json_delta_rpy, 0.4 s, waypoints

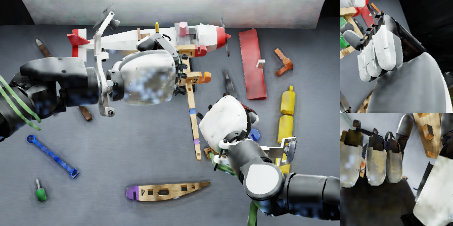R 453 -89 18, 0 0 -100, -92 -40 0, 41, tips 38 105 70, 40 41 77, 25 72 4, 40 72 -9, 54 69 -26. L 568 85 156, 47 -9 -88, -11 -99 4, 21, tips 31 -92 68, 31 -47 68, 17 -69 6, 31 -69 -8, 46 -70 -20. Camera 169 52 745, 44 0 -90, 0 -100 0

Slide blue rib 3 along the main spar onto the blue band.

{"right": {"position": {"x": 0.2, "y": 0.1, "z": -3.5}, "grip": 0.48, "thumb": {"thumb_x": 0.0, "thumb_y": -0.4, "thumb_z": 0.0}, "index": {"index_x": 0.0, "index_y": 0.4, "index_z": -0.1}}, "left": {"position": {"x": 0.1, "y": 0.0, "z": 0.1}, "rotation": {"roll": 0.0, "pitch": -0.1, "yaw": 0.0}, "grip": 0.28, "thumb": {"thumb_x": 0.0, "thumb_y": 0.2, "thumb_z": -0.1}, "index": {"index_x": -0.1, "index_y": -0.7, "index_z": -0.3}}}
